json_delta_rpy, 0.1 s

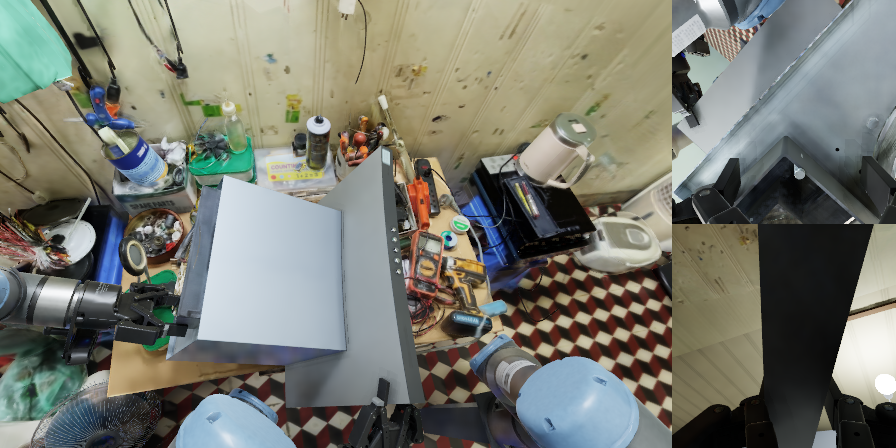R 131 5 362, 88 -28 38, 11 90 41, 39. L 310 346 326, -15 -89 -43, 75 18 -64, 88. Camera 122 165 979, 46 -16 -87, -17 -98 9

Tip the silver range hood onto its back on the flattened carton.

{"right": {"grip": 0.30}, "left": {"position": {"x": 0.9, "y": -1.0, "z": 0.0}}}
